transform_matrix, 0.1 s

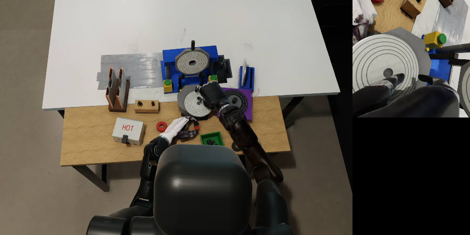R 555 -26 100, 33 51 -79, 74 38 55, 21, tips -19 86 181, -20 127 190, -27 87 128, -44 92 126, -64 97 121. L 436 -33 31, 2 -87 -49, 100 -3 9, 28, tips -2 102 163, -4 154 169, 13 111 115, 30 104 112, 46 110 111. Camera -16 42 1180, 40 1 -92, 5 -100 1
right matrix: -0.584 0.742 0.329 0.555 0.771 0.381 0.510 -0.026 0.253 0.551 -0.795 0.100; gripper: 0.021; thumb: -0.019 0.086 0.181; index: -0.020 0.127 0.190; middle: -0.027 0.087 0.128; ring: -0.044 0.092 0.126; little: -0.064 0.097 0.121
left matrix: 0.092 0.996 0.016 0.436 0.490 -0.031 -0.871 -0.033 -0.867 0.088 -0.491 0.031; gripper: 0.028; thumb: -0.002 0.102 0.163; index: -0.004 0.154 0.169; middle: 0.013 0.111 0.115; ring: 0.030 0.104 0.112; little: 0.046 0.110 0.111

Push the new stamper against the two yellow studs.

right matrix: -0.585 0.742 0.327 0.554 0.770 0.382 0.511 -0.026 0.254 0.551 -0.795 0.100; gripper: 0.028
left matrix: 0.093 0.996 0.017 0.436 0.491 -0.031 -0.871 -0.034 -0.866 0.089 -0.491 0.031; gripper: 0.030; thumb: -0.002 0.103 0.163; index: -0.004 0.153 0.169
